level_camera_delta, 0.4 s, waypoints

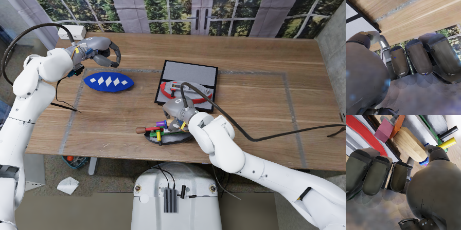R -22 706 298, -3 100 -5, 11 -4 -99, 25, tips -66 -147 226, -65 -183 227, -31 -144 132, -12 -150 119, 3 -158 114. L -219 624 522, 34 94 2, -8 0 100, 0, tips -58 160 214, -58 166 215, -29 146 128, -12 151 120, 5 160 111. Camera 855, -1 91 42, 100 2 0

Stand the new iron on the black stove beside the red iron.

R496482507504500502475r500500500 L500500500500500500500t500500500r500500500
